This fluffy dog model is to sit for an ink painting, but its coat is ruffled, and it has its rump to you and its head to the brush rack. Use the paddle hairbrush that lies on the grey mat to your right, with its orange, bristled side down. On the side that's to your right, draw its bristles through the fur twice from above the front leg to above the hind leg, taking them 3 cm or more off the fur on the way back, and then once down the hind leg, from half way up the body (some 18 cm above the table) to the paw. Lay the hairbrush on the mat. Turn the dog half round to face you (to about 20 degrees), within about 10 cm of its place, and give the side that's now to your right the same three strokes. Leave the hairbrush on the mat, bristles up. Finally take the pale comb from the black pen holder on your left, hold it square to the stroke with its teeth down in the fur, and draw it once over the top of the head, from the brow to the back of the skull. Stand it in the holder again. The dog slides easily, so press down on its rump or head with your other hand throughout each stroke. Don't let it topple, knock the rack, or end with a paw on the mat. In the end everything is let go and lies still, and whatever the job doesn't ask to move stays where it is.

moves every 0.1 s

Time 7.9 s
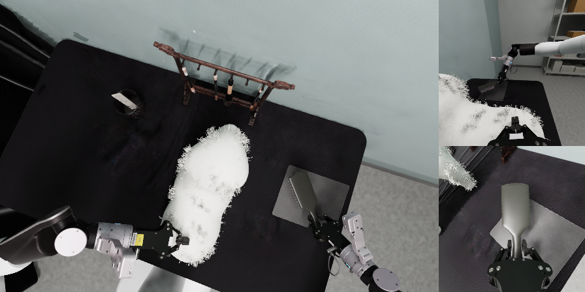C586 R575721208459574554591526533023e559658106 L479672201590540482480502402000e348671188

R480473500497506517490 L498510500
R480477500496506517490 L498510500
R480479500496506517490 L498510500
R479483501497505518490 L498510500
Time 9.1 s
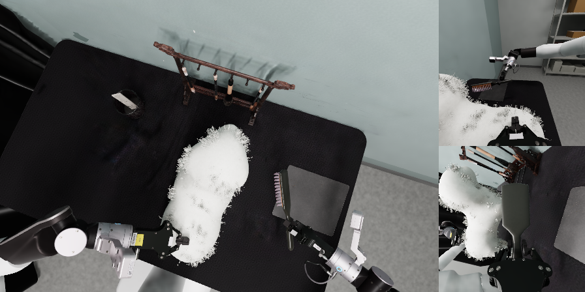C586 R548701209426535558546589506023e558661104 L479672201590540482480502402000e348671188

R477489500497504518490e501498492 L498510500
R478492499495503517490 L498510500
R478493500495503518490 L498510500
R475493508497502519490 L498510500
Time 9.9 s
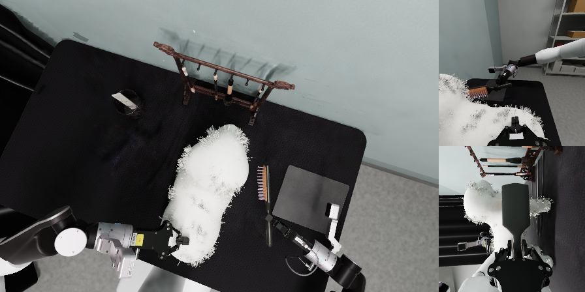C586 R533696214420506560505600497023e556664106 L479672201590540482480502402000e348671188

R488497511499500508490 L498510500
R490499508499500506490e501497510 L498510500
R493498507500500505490 L498510500
R496499504500499503490 L498510500
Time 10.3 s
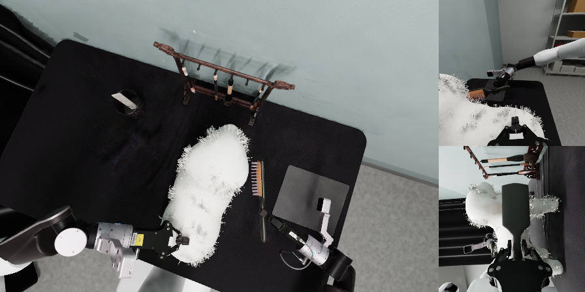C586 R529696217420500560496600495023e555665110 L479672201590540482480502402000e348671188

R496498505500500504490 L498510500
R495498505499500504490e502494508 L498510500
R494499505499500505490e503492509 L498510500
R496499504500500503490 L498510500
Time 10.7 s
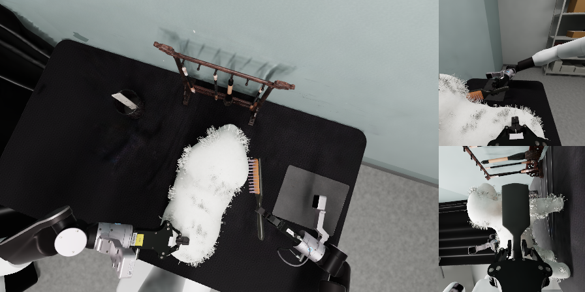C586 R527696218420495560490599494023e555664112 L479672201590540482480502402000e348671188

R498499503 L498510500
R499498502 L498510500
R501498501 L498510500
R501498501 L498510500
L498510500
L498510500
L498510500
L498510500
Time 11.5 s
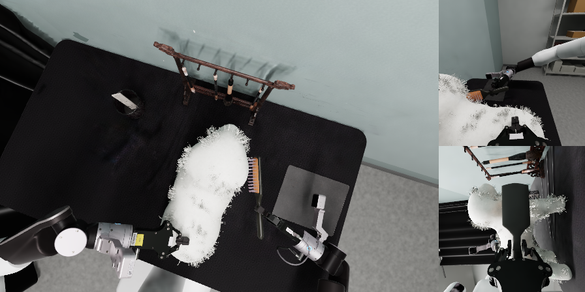C586 R527696219420494560489599495023e555664113 L479672201590540482480502402000e348671188

L498510500
L498510500
L498510500
L498510500
L498510500
R493500502 L498510500
R486500504 L498510500
R478500505 L498510500
R474500506e502496502 L498510500
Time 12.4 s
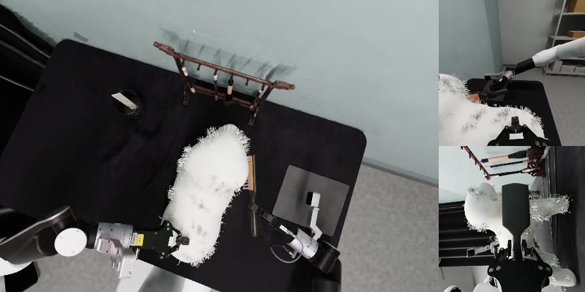C586 R522695221421494561489599496023e555664112 L479672201590540482480502402000e348671188

R476500499500501500490e505493494 L498510500
R480502490500502499490 L498510500
R481503478502505500490 L498510500
R480504470503507500490 L498510500
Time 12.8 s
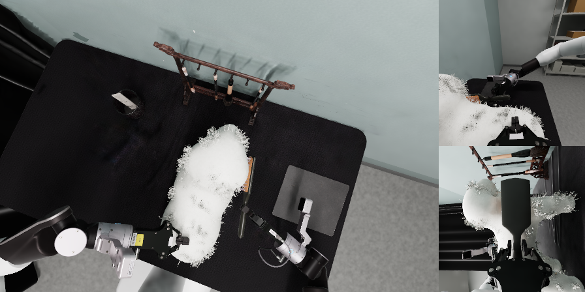C586 R515695218426493567490600500023e557661105 L479672201590540482480502402000e348671188

R478505466502508499490 L498510500
R476504466501509499490 L498510500
R475503467501509499490 L498510500
R474504468501508498490 L498510500
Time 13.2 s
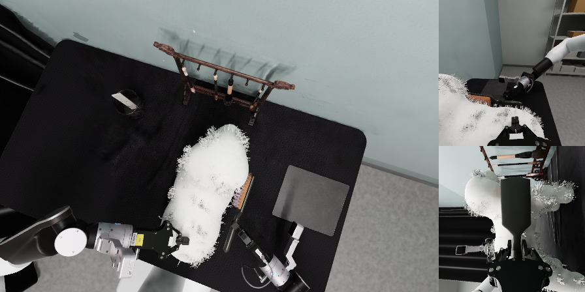C586 R508696207437491577493600506023e559655091 L479672201590540482480502402000e348671188

R475504467500505498490 L498510500
R476504467500503499490 L498510500
R478503467500501498490 L498510500
R480504466 L498510500
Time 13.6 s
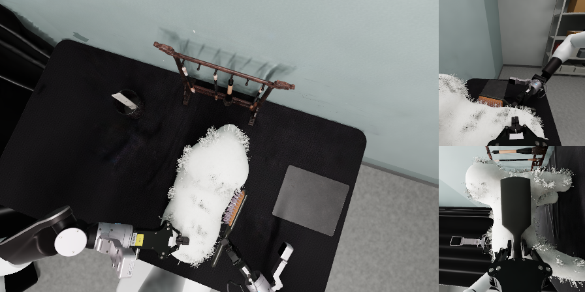C586 R501696196442492581497600507023e559650084 L479672201590540482480502402000e348671188

R483503464500497498490e499487485 L498510500
R483503462500496498490e499487486 L498509500
R483502464500497499490 L498509500
R483502464500497499490 L498510500
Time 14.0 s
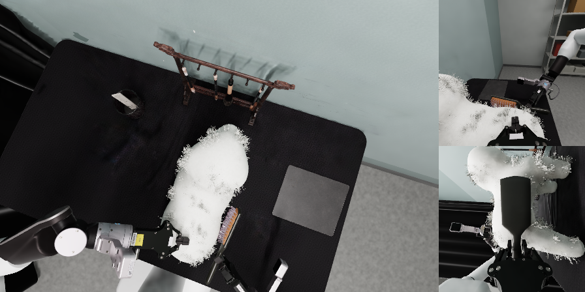C586 R496697183440493579500600509023e559644079 L479672201590540482480502402000e348671188

R482503465500499498490 L498510500
R481503466500501498490 L498509500
R478502468499503499490 L498509500
R477503469499505498490 L498510500
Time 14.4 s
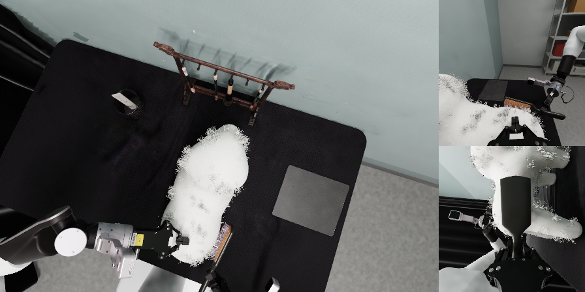C586 R489698171443494582505599510023e559640077 L479672201590540482480502402000e348671188

R480502472500506499490 L498510500
R485502474499506499490 L498509500
R506501481 L498509500
R523501485499499501490 L498510500
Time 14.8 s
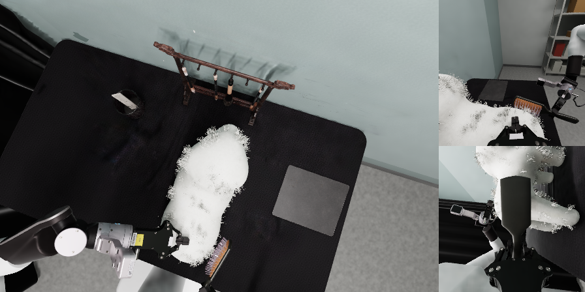C586 R488698162448494585506599510023e559638076 L479672201590540482480502402000e348671188

R534502498499495500490 L498510500
R534502509499492500490 L498509500
R532499514500492499490 L498509500
R529498518500492500490 L498510500
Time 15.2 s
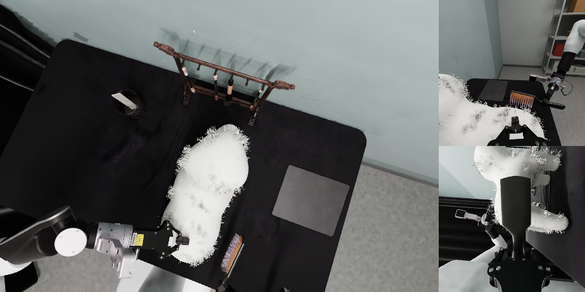C586 R500698165439495579503600508023e560633076 L479672201590540482480502402000e348671188

R529497523500491501490 L498510500
R530497527501491501490 L498509500
R518498517501495500490 L498509500
R514498520500498500490 L498510500
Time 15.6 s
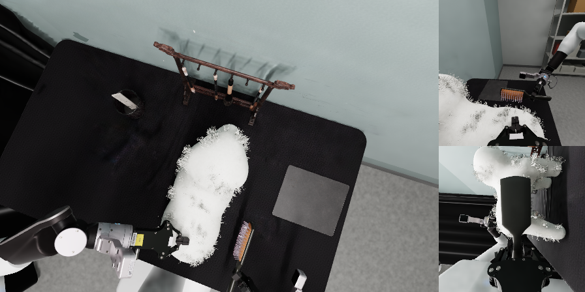C586 R509698173432495573500600507023e560637078 L479672201590540482480502402000e348671188

R514498527499498502490 L498510500
R519496535500498502490 L498509500
R512497522 L498509500
R512497523501499501490 L498510500
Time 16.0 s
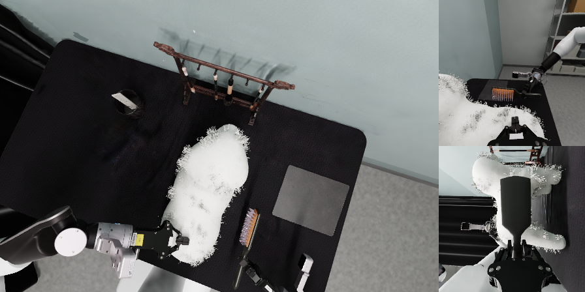C586 R515697183430494572497600506023e560643080 L479672201590540482480502402000e348671188

R513498528499498502490 L498510500
R516496535500499502490 L498509500
R511496524 L498509500
R510497524500498501490 L498510500
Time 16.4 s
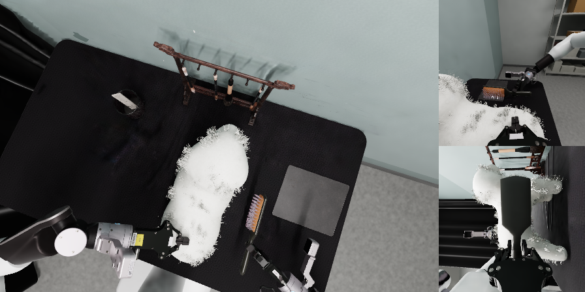C586 R520697193429493570494600505023e559651086 L479672201590540482480502402000e348671188

R512498529498496502490 L498510500
R515496537499497502490 L498509500
R509496524 L498509500
R506496524499495501490 L498510500
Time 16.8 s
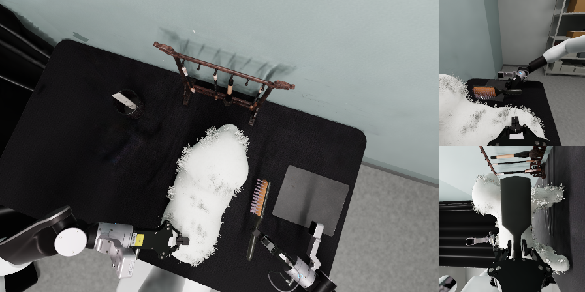C586 R524696204426492567491600501023e558658095 L479672201590540482480502402000e348671188

R506498530497490501490 L498510500
R507495537498490501490 L498509500
R498494537499491501490 L498509500
R489496536498492501490 L498510500
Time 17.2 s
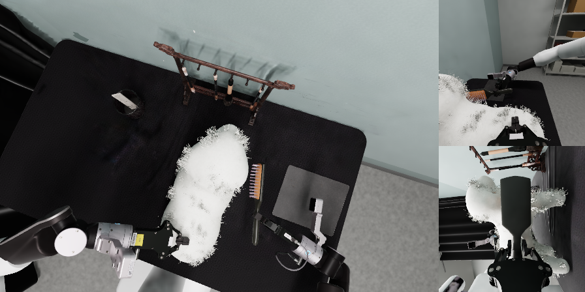C586 R524696216417494556489599496023e555664111 L479672201590540482479502402000e348671188

R480496526499495501490 L498510500
R476497515 L498509500
R479501499501502500490e506495490 L498509500
R483501489501504500490e510491479 L498510500
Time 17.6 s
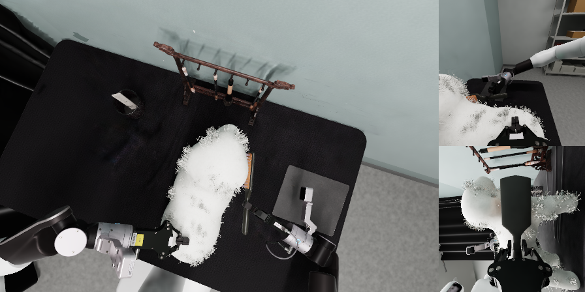C586 R517695222418492557489599497023e554664114 L479672201590540482479502402000e348671188

R482505475501505499490 L498510500
R480505469502508499490 L498509500
R478506465502509499490 L498509500
R476505465501509498490 L498510500
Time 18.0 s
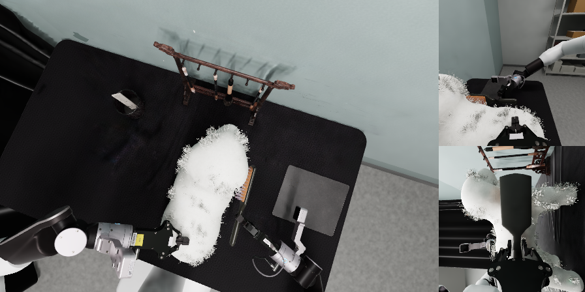C586 R511696212427492568492600503023e558660099 L479672201590540482479502402000e348671188

R475503467501508499490 L498510500
R475503468501507499490 L498509500
R476504468500505498490 L498509500
R476504467499503498490 L498510500
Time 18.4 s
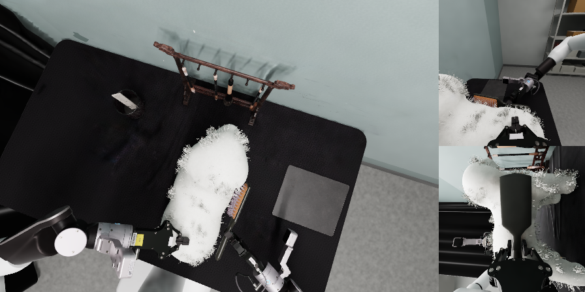C586 R503696201435492575495600507023e559653088 L479672201590540482479502402000e348671188

R479504466500500498490 L498510500
R481503465500498498490 L498509500
R483503464500497498490 L498509500
R483503462500496499490 L498510500
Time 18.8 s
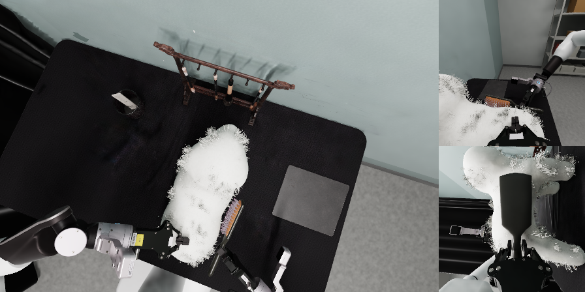C586 R498697189434493575499600508023e560647083 L479672201590540482479502402000e348671188

R483503463500497499490 L498510500
R483503464500498498490 L498509500
R482502465500500498490 L498509500
R481502466499501498490 L498510500
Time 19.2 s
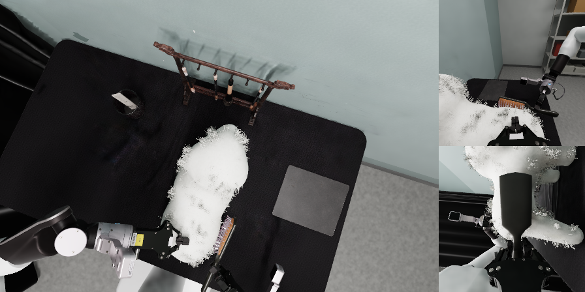C586 R492697176434494575503599510023e560641079 L479672201590540482479502402000e348671188

R478503468499504498490 L498510500
R476503470500506498490 L498509500
R482502472499506499490 L498509500
R489502475499505500490 L498510500
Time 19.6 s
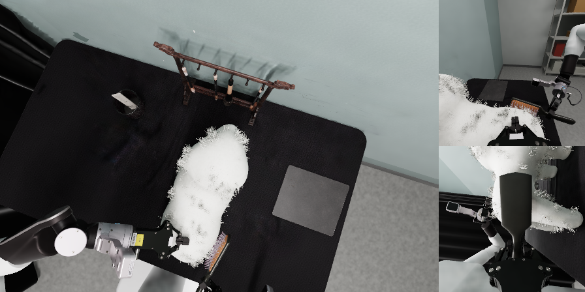C586 R486698165441496581507599510023e560637077 L479672201590540482479502402000e348671188

R510500481499502500490 L498510500
R526498486498499500490 L498509500
R523500493 L498509500
R519495500499497498490 L498510500
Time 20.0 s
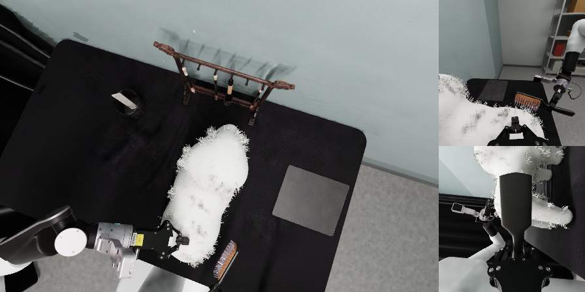C586 R492697161441497580506599508023e560631076 L479672201590540482479502402000e348671188

R519490503498495499490 L498510500
R522490505498496498490 L498509500
R517492504499497499490 L498509500
R514493503499497499490 L498510500
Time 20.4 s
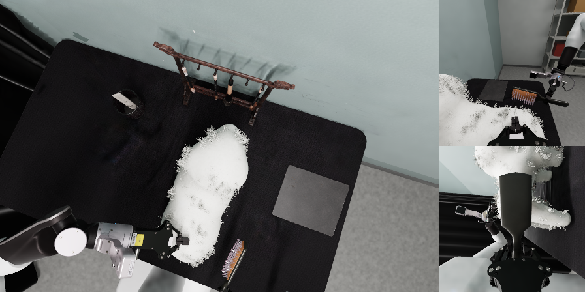C586 R499694162436499577506600506023e560624076 L479672201590540482479502402000e348671188

R508496502 L498510500
R507497502 L498509500
R506497501499498500490 L498509500
R507496502 L498510500
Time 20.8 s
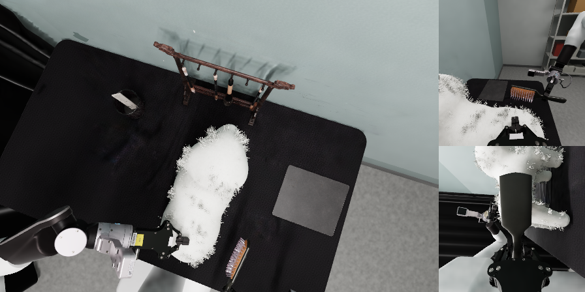C586 R502693163435500576506600505023e559622076 L479672201590540482479502402000e348671188

R507495502500498499490 L498510500
R506496502 L498509500
R507496502499498499490 L498509500
R504498501 L498510500
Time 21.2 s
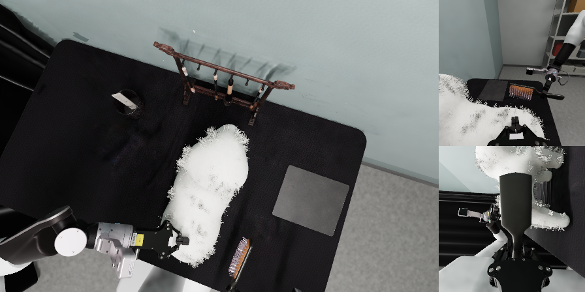C586 R505691163433501574507600504023e559620076 L479672201590540482479502402000e348671188

R502499501 L498510500
L498509500
L498509500
L498510500
L498510500
L498509500
L498509500
L498510500
L498510500
L498509500
L498509500
L498510500
L498510500
R493500502 L498509500
R486500504 L498509500
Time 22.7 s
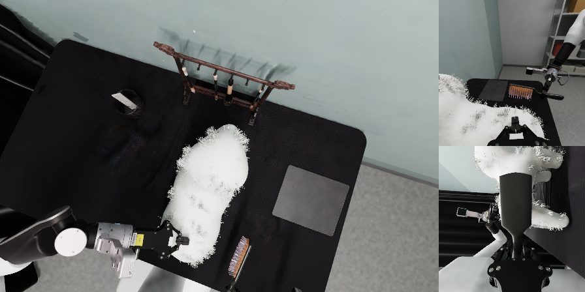C586 R503691164433503574508600503023e559621076 L479672201590540482479502402000e348671188

R474499508501499500490 L498510500
R467499510 L498510500
R475497507501499501490 L498509500
R480498505500498502490 L498509500
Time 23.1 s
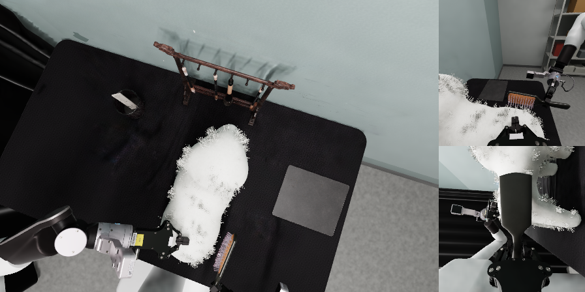C586 R494691167432502573507600504023e560624076 L479672201590540482479502402000e348671188

R480501506 L498510500
R484508502499498506490 L498510500
R492516498499496510490 L498509500
R498527492496494513490 L498509500
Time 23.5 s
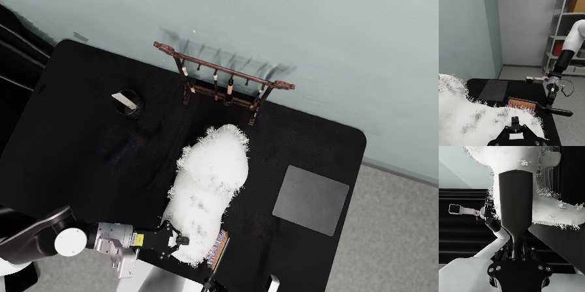C586 R489695167429497570498600503023e560634077 L479672201590540482479502402000e348671188

R502532490494493514490 L498510500
R502536489492493510490 L498510500
R500534490492493507490 L498509500
R499520494496495504490 L498509500
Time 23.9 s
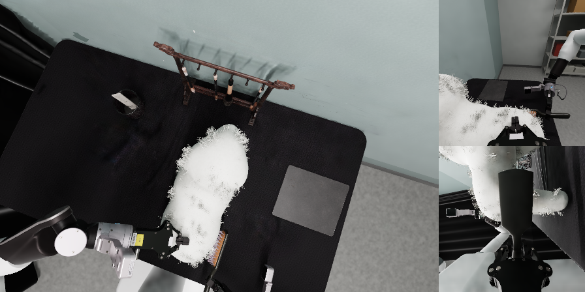C586 R490708163423493563485598492023e559646079 L479672201590540482479502402000e348671188

R497517496497498502490 L498510500
R496519496496498501490 L498510500
R496520495495498501490 L498509500
R496515495496498500490 L498509500
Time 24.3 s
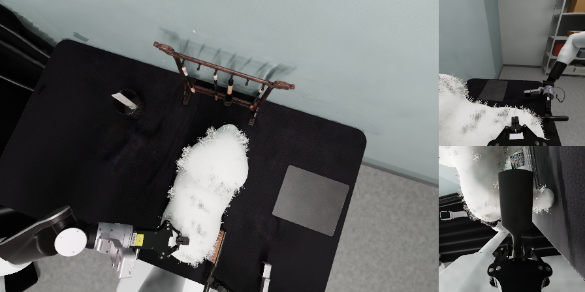C586 R489714162422495562484598487023e558650080 L479672201590540482479502402000e348671188

R496512496497498500490 L498510500
R496510497 L498510500
R496509498498499500490 L498509500
R496508497 L498509500
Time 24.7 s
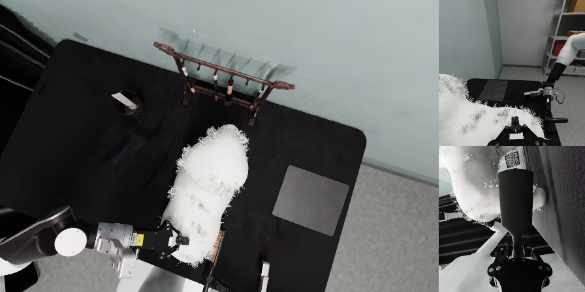C586 R489718161421497561485597484023e558652081 L479672201590540482479502402000e348671188

R497508497498499500490 L498509500
R497509497 L498510500
R497507498498499500490 L498510500
R497504498 L498509500
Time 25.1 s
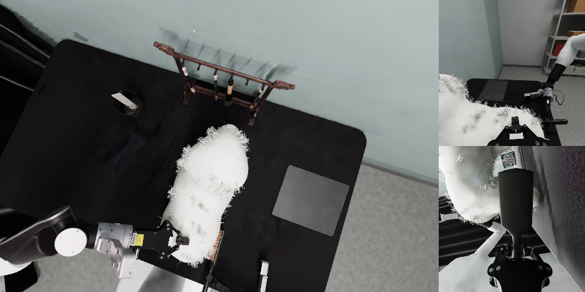C586 R488721161420499560485597482023e557653081 L479672201590540482479502402000e348671188

R497501499 L498509500
R498500499 L498509500
R498500499 L498509500
R498500499 L498510500
R498500499 L498510500
L498509500
L498509500
L498509500
L498509500
L498510500
L498510500
L498509500
R509501497 L498509500
